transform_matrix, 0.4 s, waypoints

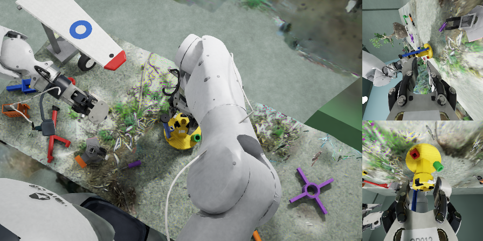R 446 -69 104, -26 4 -96, -8 -100 -2, 62. L 343 109 156, -3 -89 -46, 2 46 -89, 20. Camera 176 -213 956, 30 17 -94, 48 -88 0
right matrix: 0.961 -0.075 -0.265 0.446 -0.067 -0.997 0.040 -0.069 -0.267 -0.021 -0.964 0.104; gripper: 0.062
left matrix: -0.999 0.023 -0.025 0.343 0.033 0.464 -0.885 0.109 -0.008 -0.886 -0.465 0.156; gripper: 0.020

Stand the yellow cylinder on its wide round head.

right matrix: 0.961 -0.076 -0.266 0.449 -0.074 -0.997 0.015 -0.074 -0.266 0.006 -0.964 0.097; gripper: 0.021
left matrix: -0.999 0.022 -0.026 0.343 0.033 0.465 -0.885 0.109 -0.008 -0.885 -0.465 0.156; gripper: 0.021
